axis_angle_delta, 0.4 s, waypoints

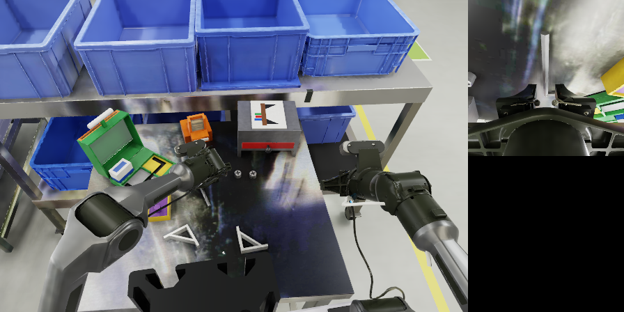R 267 -323 163, 64 -6 -76, 9 100 0, 20. L 420 17 26, 48 14 -87, -26 96 1, 28. Camera -116 -6 739, 65 -9 -76, -14 -99 0

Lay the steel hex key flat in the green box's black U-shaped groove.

right position: 0.0 0.0 0.0; rotation: -0.64 -0.20 0.74 0.1; gripper: 2.0
left position: 0.2 0.1 -0.9; rotation: -0.80 -0.11 0.59 0.4; gripper: 1.6
